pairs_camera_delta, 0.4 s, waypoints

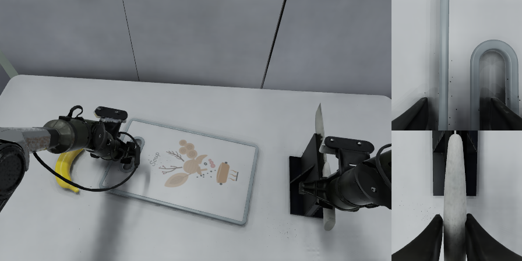R 258 133 604, 4 34 94, 99 11 -9, 18. L -197 60 810, 9 25 96, 97 20 -14, 55. Camera 710, 0 -58 -82

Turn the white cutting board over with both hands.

R: position x=+0 y=+6 z=+2 rotation rx=-4.3 ry=-0.3 rz=+0.5 grip=-18 | L: position x=+0 y=+0 z=+0 rotation rx=-0.1 ry=+0.0 rz=+0.0 grip=+1
